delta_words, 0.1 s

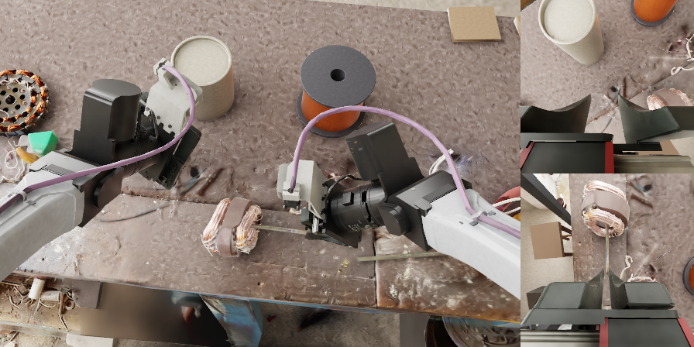R 74 790 282, -71 70 8, 13 2 99, 10. L -137 757 407, 42 64 64, 78 10 -61, 56. Camera 845, 0 90 43, 100 0 0

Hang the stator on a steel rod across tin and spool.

R left 11 down 8 away 4 tipnear 1 cw 1 tipright 2 close 10 L right 4 down 12 near 29 tipnear 3 cw 19 tipright 1 close 1
